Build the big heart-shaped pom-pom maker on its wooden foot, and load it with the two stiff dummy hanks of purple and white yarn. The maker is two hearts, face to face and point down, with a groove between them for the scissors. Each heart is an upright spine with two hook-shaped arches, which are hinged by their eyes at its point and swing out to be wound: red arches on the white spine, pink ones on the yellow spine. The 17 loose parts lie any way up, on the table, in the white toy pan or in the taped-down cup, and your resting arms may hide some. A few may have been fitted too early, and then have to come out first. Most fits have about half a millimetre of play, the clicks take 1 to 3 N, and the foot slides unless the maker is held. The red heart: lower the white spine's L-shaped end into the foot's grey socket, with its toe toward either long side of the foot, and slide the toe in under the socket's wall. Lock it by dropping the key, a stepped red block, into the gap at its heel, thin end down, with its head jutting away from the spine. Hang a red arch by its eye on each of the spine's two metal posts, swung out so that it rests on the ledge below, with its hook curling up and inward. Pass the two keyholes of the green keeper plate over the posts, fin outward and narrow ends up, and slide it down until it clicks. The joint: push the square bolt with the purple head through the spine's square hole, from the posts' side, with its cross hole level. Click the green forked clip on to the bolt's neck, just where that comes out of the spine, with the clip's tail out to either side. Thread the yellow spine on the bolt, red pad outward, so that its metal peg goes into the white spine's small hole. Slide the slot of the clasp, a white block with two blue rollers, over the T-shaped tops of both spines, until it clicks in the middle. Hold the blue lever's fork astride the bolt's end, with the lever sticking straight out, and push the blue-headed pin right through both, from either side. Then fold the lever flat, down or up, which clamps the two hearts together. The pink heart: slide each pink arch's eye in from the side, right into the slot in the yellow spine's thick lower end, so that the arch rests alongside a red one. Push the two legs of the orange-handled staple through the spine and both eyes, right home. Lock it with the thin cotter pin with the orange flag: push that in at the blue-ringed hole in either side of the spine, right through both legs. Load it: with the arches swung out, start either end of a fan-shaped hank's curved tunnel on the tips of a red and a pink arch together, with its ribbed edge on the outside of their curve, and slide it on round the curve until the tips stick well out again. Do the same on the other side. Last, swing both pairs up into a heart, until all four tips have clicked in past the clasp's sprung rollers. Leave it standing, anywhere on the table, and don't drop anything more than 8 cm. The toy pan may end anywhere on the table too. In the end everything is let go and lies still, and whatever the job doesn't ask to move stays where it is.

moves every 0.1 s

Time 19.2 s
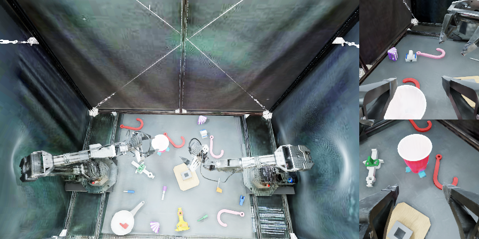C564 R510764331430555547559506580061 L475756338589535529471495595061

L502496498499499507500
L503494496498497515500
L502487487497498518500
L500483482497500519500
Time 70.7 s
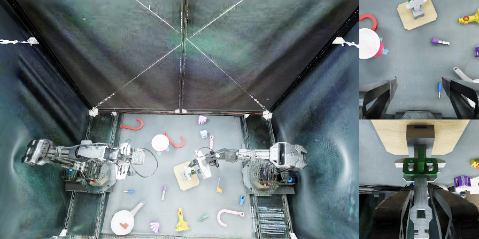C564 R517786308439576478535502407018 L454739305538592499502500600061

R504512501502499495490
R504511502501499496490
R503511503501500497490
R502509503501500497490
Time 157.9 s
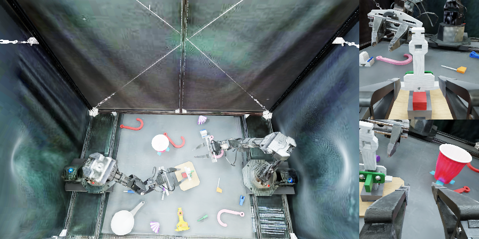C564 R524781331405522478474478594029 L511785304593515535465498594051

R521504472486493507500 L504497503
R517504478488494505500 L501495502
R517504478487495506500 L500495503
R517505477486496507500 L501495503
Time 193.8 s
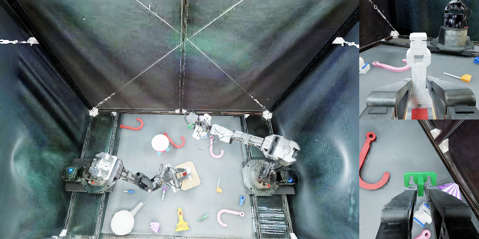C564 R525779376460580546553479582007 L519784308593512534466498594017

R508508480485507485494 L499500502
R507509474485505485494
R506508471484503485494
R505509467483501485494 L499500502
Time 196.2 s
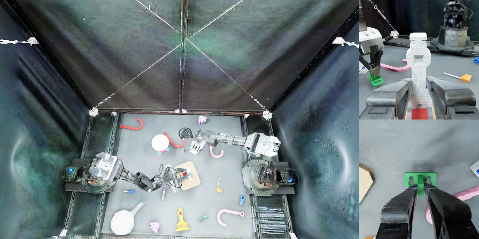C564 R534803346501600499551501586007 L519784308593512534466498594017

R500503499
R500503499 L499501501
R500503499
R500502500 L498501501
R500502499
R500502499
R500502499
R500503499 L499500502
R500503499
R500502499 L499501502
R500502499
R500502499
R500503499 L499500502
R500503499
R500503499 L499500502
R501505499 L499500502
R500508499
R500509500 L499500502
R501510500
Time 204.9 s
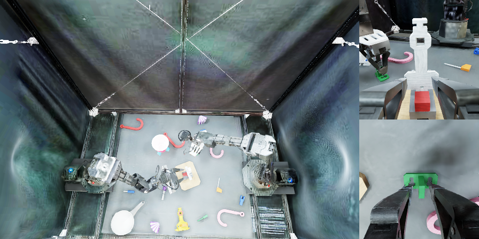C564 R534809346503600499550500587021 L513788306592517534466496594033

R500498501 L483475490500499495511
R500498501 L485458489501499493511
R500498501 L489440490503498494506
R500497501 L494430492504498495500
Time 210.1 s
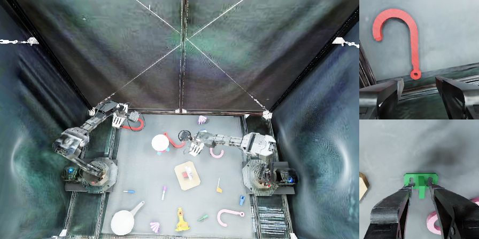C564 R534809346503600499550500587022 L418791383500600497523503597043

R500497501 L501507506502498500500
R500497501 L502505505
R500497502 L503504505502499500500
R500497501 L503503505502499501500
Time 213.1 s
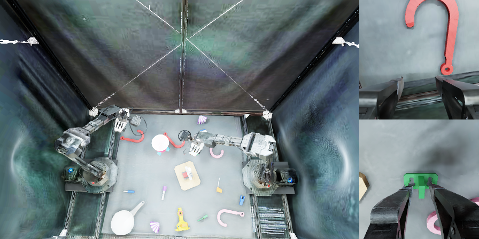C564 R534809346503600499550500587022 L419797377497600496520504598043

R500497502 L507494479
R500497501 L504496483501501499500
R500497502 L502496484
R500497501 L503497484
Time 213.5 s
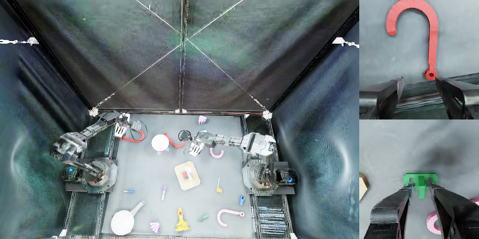C564 R534809346503600499550500587022 L420796370497600496521504598043

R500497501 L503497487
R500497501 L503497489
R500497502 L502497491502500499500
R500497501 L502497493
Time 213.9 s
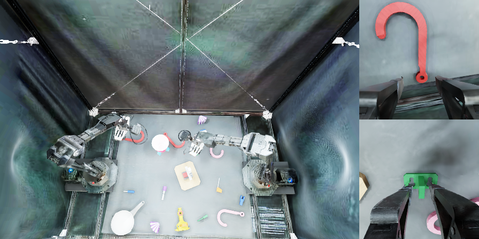C564 R534809346503600499550500587022 L421796365497600497522504598043

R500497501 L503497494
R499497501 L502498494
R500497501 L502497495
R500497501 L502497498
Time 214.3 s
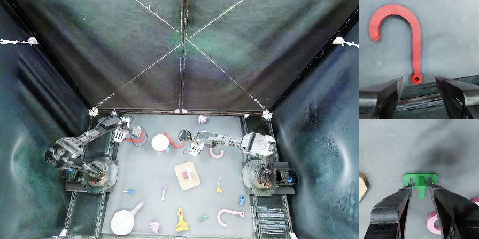C564 R534809346503600499550500587022 L421796363497600497522504598043

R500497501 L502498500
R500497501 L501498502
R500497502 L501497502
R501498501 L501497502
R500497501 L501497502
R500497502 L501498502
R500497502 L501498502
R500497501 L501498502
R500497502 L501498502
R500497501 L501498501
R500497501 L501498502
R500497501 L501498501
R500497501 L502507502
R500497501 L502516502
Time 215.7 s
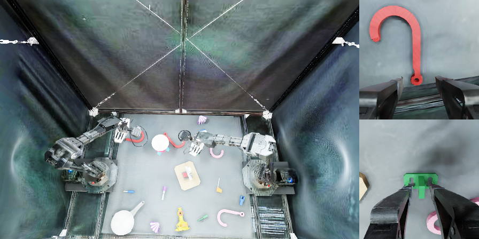C564 R534809346503600499550500587022 L421797363498600498522502598043

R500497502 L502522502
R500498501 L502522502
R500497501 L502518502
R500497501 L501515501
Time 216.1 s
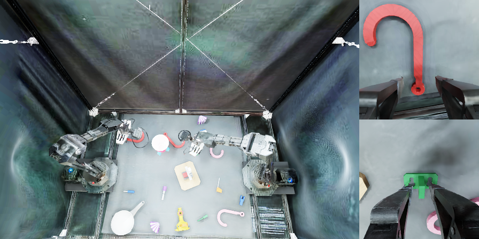C564 R534809346503600499550500587022 L422804363498600498522502598043

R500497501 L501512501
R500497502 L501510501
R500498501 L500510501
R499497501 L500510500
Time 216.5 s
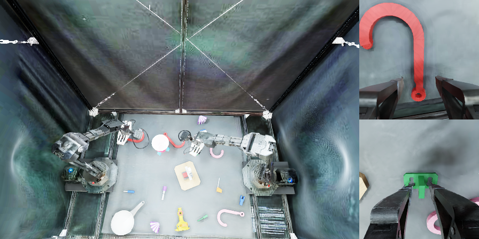C564 R534809346503600498550500587022 L422808363498600498522502598043

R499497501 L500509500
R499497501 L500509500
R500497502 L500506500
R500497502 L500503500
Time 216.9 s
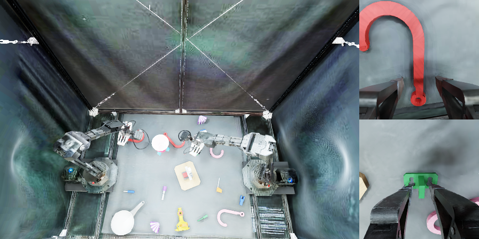C564 R534809346503600499550500587022 L422810363498600498522502598043

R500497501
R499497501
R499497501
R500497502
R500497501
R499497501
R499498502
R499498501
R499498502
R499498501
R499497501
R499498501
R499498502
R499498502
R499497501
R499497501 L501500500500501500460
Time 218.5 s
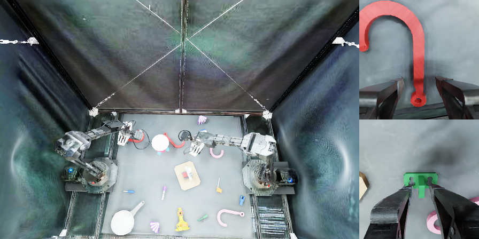C564 R534809346503600499550500587022 L422810363498600498522502598036

R499498501 L500500500500501500460
R499498501 L500500500500500500471
R499498501 L501500500500500500488
L500500500500501500488
L500500500500501500488
R499498501
R499498501
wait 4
R499484500 L500484500
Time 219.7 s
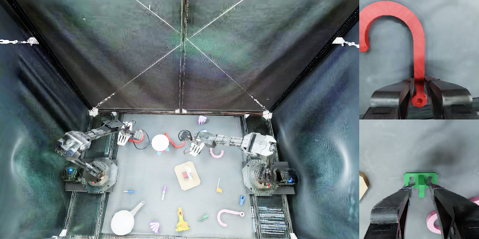C564 R534808346503600499550500587022 L422810363498600498522503597013

R499468500 L501469500
R501454505503502503505 L506454504503502499490
R504449509505503506505 L510448506505505497490
R507443514507507510500 L525449510508511495490
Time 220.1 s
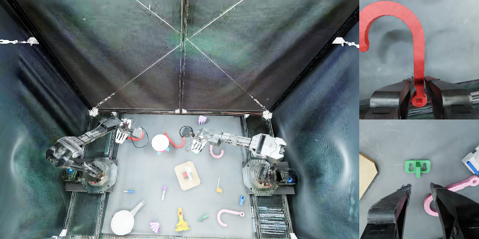C564 R535792347498600502551499586026 L424797363499600500526501596013

R511441517508511513500 L536451513511515493490
R512443514505514514500 L545454512512517492490
R512447510502515514500 L548456511512517491490
R509452506499516515500 L549456508512517491490
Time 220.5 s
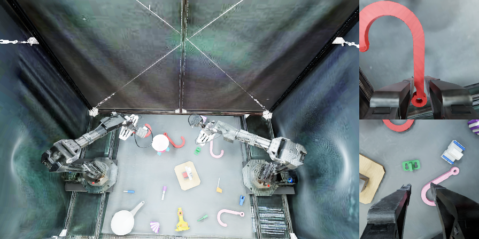C564 R538770352480598510564505576026 L438783366508599511545487588013

R506456504497516515500 L550455506513517490490
R503458501495515515500 L552455501512517489490
R500458500494515516500 L552454498512517489490
R496456499493514517500 L553452494512517488490
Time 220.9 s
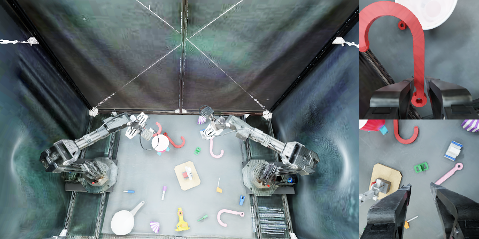C564 R540754352464593510575523562026 L455770366522596520561471574013

R494456498492513517500 L553451492512517488490
R493456497491511517500 L552451488512516487490
R491457497490511517500 L551452485511516487490
R489456496489510518500 L551453481511516487490
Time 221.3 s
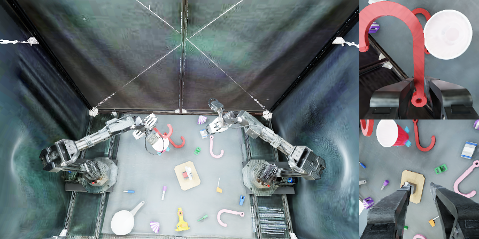C564 R538738350446584507576545548026 L473757361538589525570455555013

R488456495488509518500 L551453479510516487490
R487460496489507516500 L547462480509515488490
R487465497489505514500 L544472483507512488490
R486471498491504513500 L537479486506510490490
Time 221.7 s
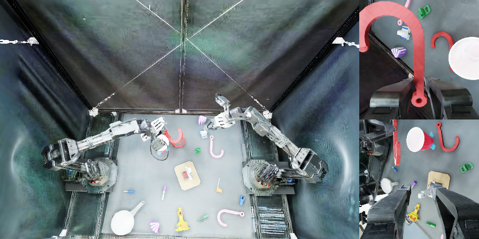C564 R535723347431573501568564535026 L488748354552581525573442537013

R481472498489503514500 L524485493503505493490
R474470498487503515500 L513487498502502495490
R479480500490502511500 L506490502501500497490
R475502504494500505500 L504490502501499497490
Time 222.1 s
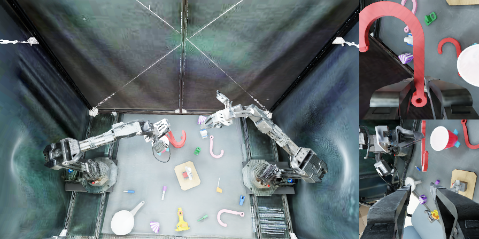C564 R529714345421561496558577525026 L492747352556580524572439533013

R469518506495499501500 L504491502
R466524505495499500500 L504491502
R473519501496498500500 L504491501
R479519501498498499500 L503492502
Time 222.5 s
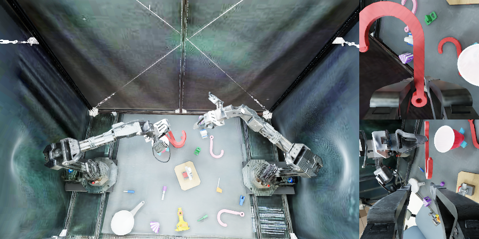C564 R521719346420560493557579522026 L492747352556580524573439533013

R482520502 L504491502
R484522501500498497500 L504491502
R486521500500498497500 L503491501
R488520500500498497500 L503490501500499497490
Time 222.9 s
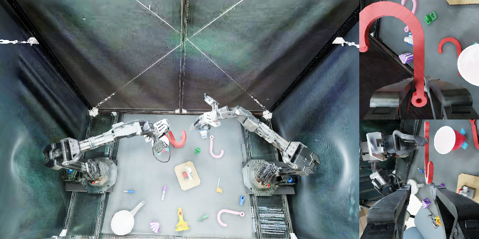C564 R518722346421561493558578523026 L492747352556580524573439533013

R489519501500499497500 L503490501500499497490
R490518500499499497500 L504491502
R491518500499499497500 L503490502
R491518500 L503491502
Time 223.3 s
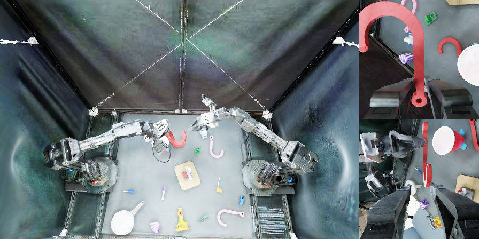C564 R516725346422562493559577524026 L492747352556580524573439533013

R492517500 L503490501
R493514500 L504491501
R494512500 L503490502
R495511501 L503492502
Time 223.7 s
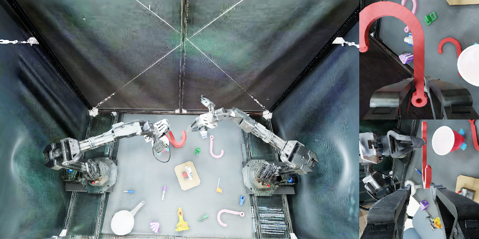C564 R515726346422562493559577524026 L492747352556580524573439533013

R495511501 L503491502
R495511500 L503491501
R495510500 L503491501
R495510500 L503492502
R496510501 L503491502
R496511500 L503490502
R496510500 L503490502
R496510501 L503491501
R495510500 L503490501
R496510501 L504491501
R487519500 L503491502
R479528499499499500500 L503491501
R473534498 L503492502
R472535498 L503490502
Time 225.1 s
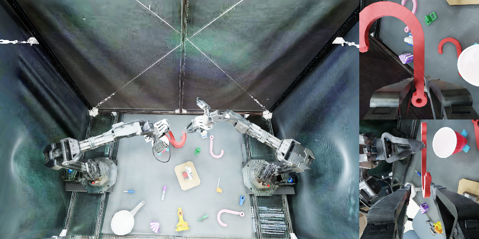C564 R510732346421561493558578524026 L491747352555580524573440533013

R472536498499499500500 L503490502500499497490
R471538495 L505490500500500496490
R475534491497497499500 L510488495500501495490
R474536486497497498500 L514485491500502493490
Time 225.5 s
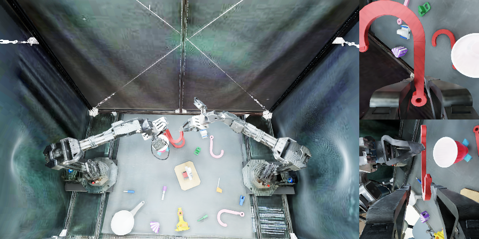C564 R506735350419559497556579524027 L487749356550583526575444535013

R471538482497496498500 L517482488500503492490
R470540481496495498500 L519480485500503491490
R472538477496494497500 L522478483500504490490
R472539474496494496500 L525475480500505489490
